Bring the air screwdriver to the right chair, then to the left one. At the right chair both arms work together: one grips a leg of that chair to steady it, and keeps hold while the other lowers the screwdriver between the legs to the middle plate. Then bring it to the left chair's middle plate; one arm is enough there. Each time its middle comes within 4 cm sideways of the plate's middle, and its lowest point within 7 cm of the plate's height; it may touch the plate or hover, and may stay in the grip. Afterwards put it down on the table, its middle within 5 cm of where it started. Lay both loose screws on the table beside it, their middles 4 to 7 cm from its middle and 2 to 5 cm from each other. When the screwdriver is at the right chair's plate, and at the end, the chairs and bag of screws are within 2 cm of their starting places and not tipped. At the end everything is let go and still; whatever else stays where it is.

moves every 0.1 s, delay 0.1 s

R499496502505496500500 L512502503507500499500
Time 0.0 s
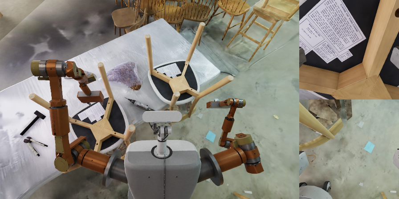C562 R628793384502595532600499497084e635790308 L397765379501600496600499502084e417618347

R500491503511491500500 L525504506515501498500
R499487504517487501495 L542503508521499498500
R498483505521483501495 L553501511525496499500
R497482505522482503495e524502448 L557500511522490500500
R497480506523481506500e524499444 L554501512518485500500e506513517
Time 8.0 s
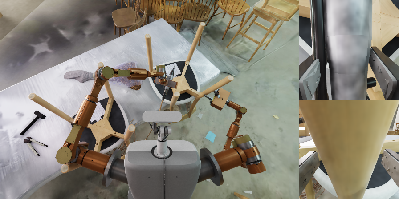C562 R608763403417500556556496583061e636792291 L532753414521587546594494468037e446648364

L445502468490476502490
L444502467491475503490
L446502466492476503490
L446503466492476503490
R511500492500500500504 L446503465493475504490
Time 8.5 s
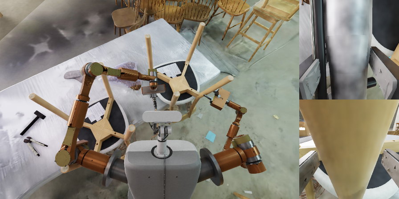C562 R608763403417500556556496583061e637792290 L502755396498594534599496515037e437636360

R521500485 L447503464494475504490
R527500482500500500505 L447503464494476504490
R530500481 L447503464494476504490
R527501483 L447502464495475505490
R522501485 L446502463495475505490
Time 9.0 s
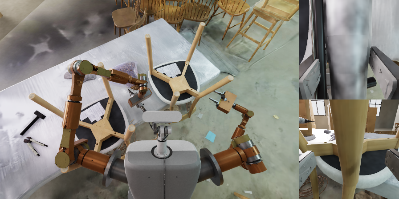C562 R620763396417500556556496583068e642791286 L474757376479596517580507559037e429628357

R512500491 L446503464495475505490
R503500498 L446503464495475506490
L446503465496475507490
L444503465496474507490
L444502465496475507490
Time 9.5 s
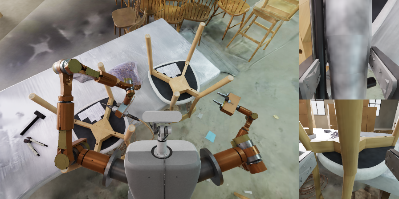C562 R624763392417500556556496583068e645791283 L445758357465594496542519589037e418624355

L444502466497475508490
L446504466497475509490
L446505466497475509490
L458512474497480506490
L470518481498486505490
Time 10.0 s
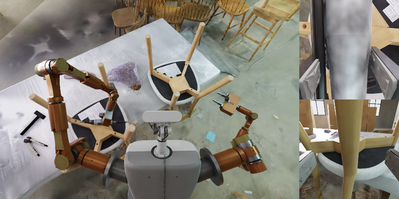C562 R624763392417500556556496583068e645791283 L417761340460588474494526596037e405624355

L483518488498492503490
L491515493498497502490
L497508497
L498501498
L498499498
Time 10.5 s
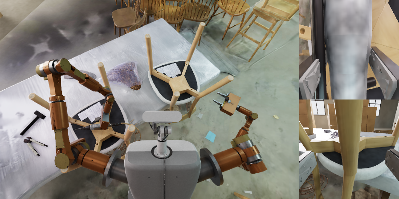C562 R624763392417500556556496583068e645791283 L411768336460586468484527595037e404629360

L499499498
L499499498
L498499498
hold
hold
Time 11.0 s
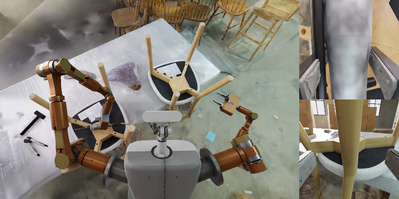C562 R624763392417500556556496583068e645791283 L410768336460586468484528595037e404629359

hold
L507489505501501500490
L514477510502503500490
L531486522503508499490
L544499532504512500490
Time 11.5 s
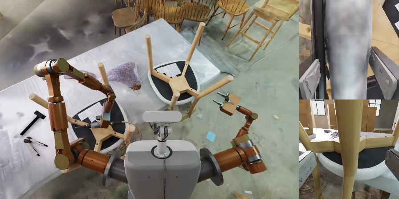C562 R624763392417500556556496583068e645791283 L415762339458586471487526596037e406626357

L549507535505513500490
L550511535505513500490
L551513534505512500490
L551514534505512500490
L550515534505513500490
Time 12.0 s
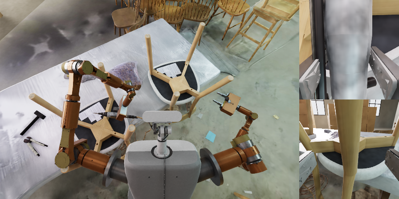C562 R624763392417500556556496583068e645791283 L442767358454588489509517598037e430632359

L550516534505512499490
L549520535505512498490
L547522535505512497490
L544525536504511496490
L542528537504511496490
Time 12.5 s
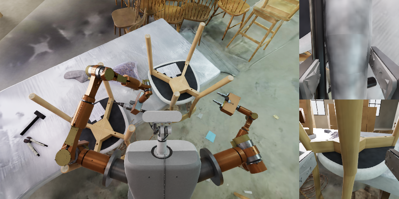C562 R624763392417500556556496583068e645791283 L468777377457590508532507595037e449644360

L535535532503510497490
L529541528503508497490
L516539515502505498490
L506534505
L502525502e501524508
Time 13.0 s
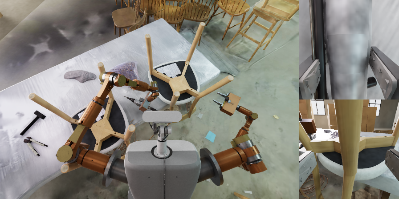C562 R624763392417500556556496583068e645791283 L482795391464591518545500589037e459661363

L501519501e498519507
L501514500
L500509501
L500505501500500500528
L500501501500500500528
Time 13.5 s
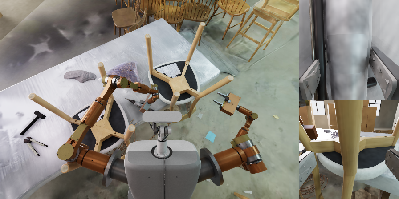C562 R624763392417500556556496583068e645791283 L482803391463591518545501589044e460669365

L501500501500500499513
hold
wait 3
L500485499
L499470499
L495467489499489498493
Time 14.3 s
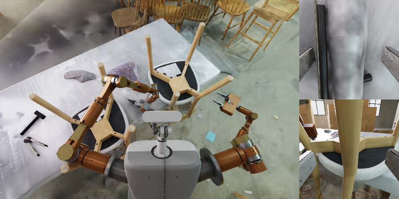C562 R624763392417500556556496583068e645791283 L483799391464591518545500589064e458666365

L490470477499479496493
L487485470499474494490
L486498467499471493491
L485503465499469493489
L485503466500469493491
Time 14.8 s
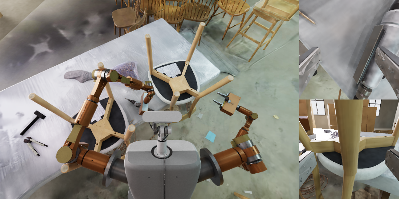C562 R624763392417500556556496583068e645791283 L477790376469595501503500600049e449654366

L486503467501471493489
L486503466502470493491
L486503466503471493489
L486502469503472494491e490485495
L490502477502479496493e495489496
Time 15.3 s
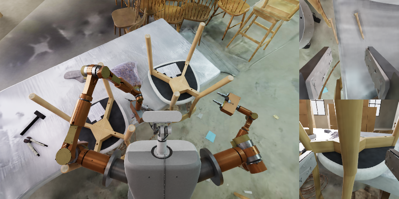C562 R624763392417500556556496583068e645791283 L469793358484598491448500585030e441647365

L493501483502486497495
L497500492501493499500
L500500498
hold
hold
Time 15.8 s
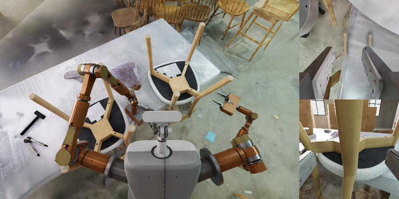C562 R624763392417500556556496583068e645791283 L466793352489599490432499574025e441644364

hold
L500510497500501500500
L500519494500503499500
L500523495
L500524497500501500500
L500518498
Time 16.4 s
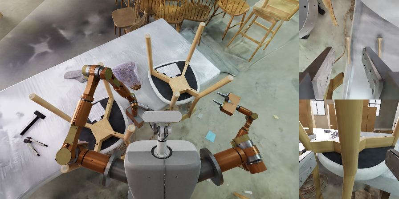C562 R624763392417500556556496583068e645791283 L467800351490599491435500576025e445649365

L500513499
L500509500
L500507499
L500504500
hold
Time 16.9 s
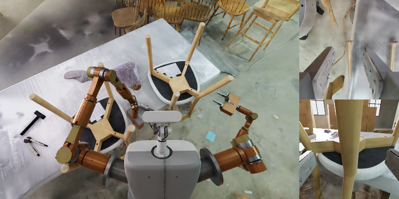C562 R624763392417500556556496583068e645791283 L467806350489599491435500576025e448654366

hold
hold
L500500500500500500475
L500500500500500500475
L500500500500500500495
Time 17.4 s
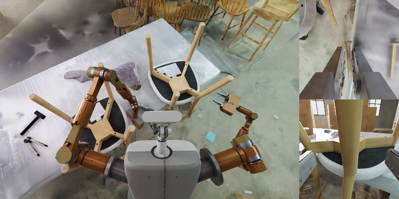C562 R624763392417500556556496583068e645791283 L467806350489599491435500576005e448654366

L500500500500500500495
L500500500500500500495
L502490504500499500495
L504479508500497500495
L509485526500489500495
L514495542501482500495
L515498545500481500495
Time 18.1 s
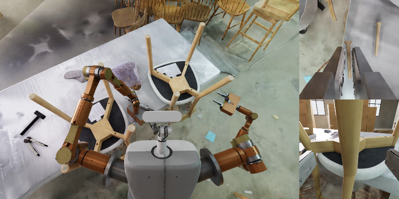C562 R624763392417500556556496583068e645791283 L470801358490599490427500568005e443652367

L515499545500481500495
L513502537500484500495
L509505528500488500495
L505509516500493500495
L502512505
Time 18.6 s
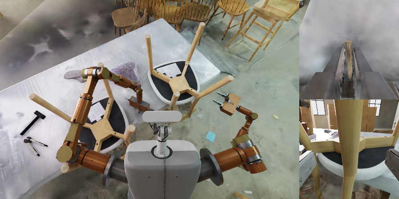C562 R624763392417500556556496583068e645791283 L477802378494599488411499545005e437659372

L501511501
L501509500
L500504500
hold
hold
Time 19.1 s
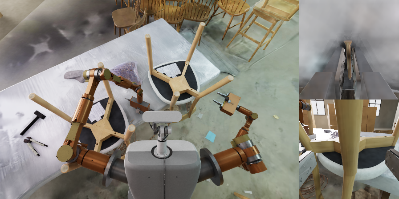C562 R624763392417500556556496583068e645791283 L477806378494599488410500543005e438662373

hold
L500500500500499500514
L500500500500499500510
L499486499
L498473498500501500500
L487472486500507500500
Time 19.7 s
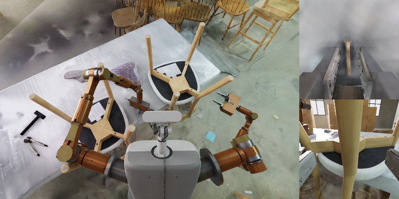C562 R624763392417500556556496583068e645791283 L476803378494599488410500544016e437660372

L475476474500513500500
L469484469500515500507
L469491468500516500507
L476494475500512500500
L482497481500508500500
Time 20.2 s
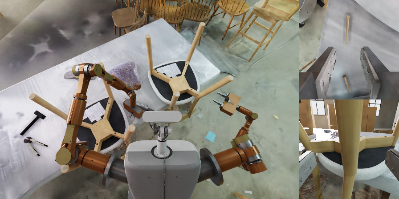C562 R624763392417500556556496583068e645791283 L463794363490599489423500564022e432647368

L492498491501504500500
L499499498
hold
hold
hold
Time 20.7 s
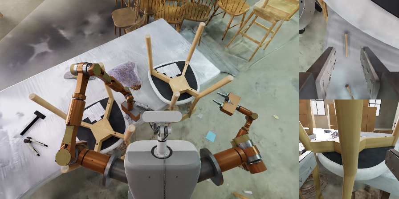C562 R624763392417500556556496583068e645791283 L460793360490599490427500568022e432645367

L502510500500499500500
L503520500500498500500
L502524499
L501524499
L501519499
L500514499
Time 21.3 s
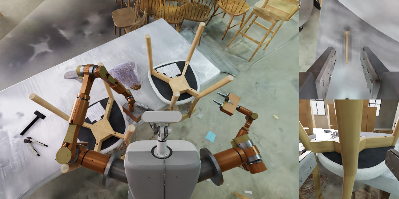C562 R624763392417500556556496583068e645791283 L461803360490599490426499567022e436652369

L500509500
L500507500
L500504500
hold
hold
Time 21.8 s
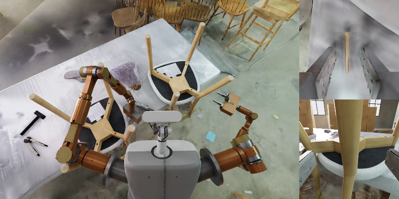C562 R624763392417500556556496583068e645791283 L461807360490599490426499567022e438655370

hold
L500500500500499500478
L500500500500499500478
hold
hold
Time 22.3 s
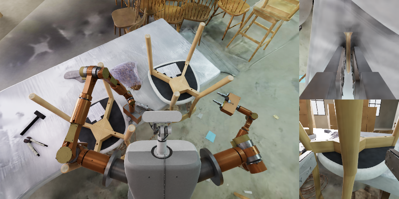C562 R624763392417500556556496583068e645791283 L461807360490599490425499566005e437655371

hold
L502489506500498500496
L504478511500496500496
L512485528500489500496
L518495544500484499496
L516500542500485499496
L512503533500487500496
